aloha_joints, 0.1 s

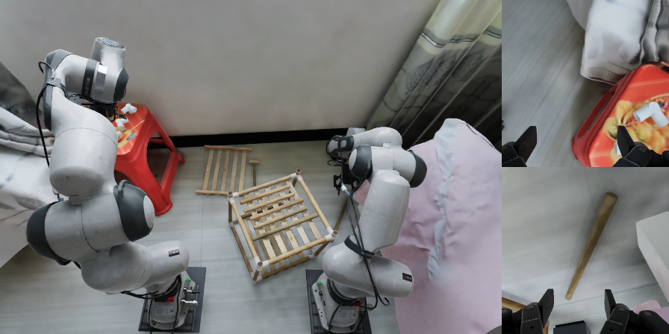R joints -13 48 0 -97 -7 108 4, 463 -472 125, -60 1 -80, -19 -98 12, 60. L joints 19 -12 -5 -111 27 90 -108, 411 563 616, -25 43 -87, 87 50 0, 89. Camera -170 26 1345, 54 0 -84, 2 -100 2
[0.337, -0.212, -0.088, -1.929, 0.477, 1.565, -1.891, 1.00, -0.229, 0.844, -0.005, -1.694, -0.127, 1.893, 0.064, 0.68]

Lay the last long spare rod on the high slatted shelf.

[0.337, -0.212, -0.088, -1.929, 0.477, 1.565, -1.891, 1.00, -0.244, 0.906, -0.018, -1.621, -0.098, 1.873, 0.102, 0.67]
